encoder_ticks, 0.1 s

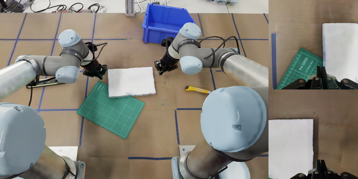R joints 90 -79 116 -127 -76 -3, 489 -171 91, -2 24 -97, 6 -97 -24, 3. L joints -94 -99 -120 -49 77 -8, 464 146 91, 2 -24 -97, 6 -97 24, 3. Camera -8 -13 916, 43 -2 -90, -1 -100 1
3077,1154,3373,599,1182,2013,3,979,924,678,1493,2920,1957,3

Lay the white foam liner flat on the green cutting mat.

3086,1214,3407,501,1192,2010,0,978,859,642,1599,2904,1949,0
